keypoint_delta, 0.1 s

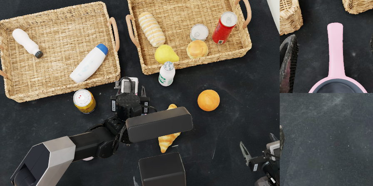R 353 1044 155, -23 46 86, 96 0 26, 94. L -24 992 303, 3 58 81, 100 0 -4, 61. Camera 1142, 0 96 28, 100 0 0

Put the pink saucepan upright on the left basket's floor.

L501511503492499501510500501
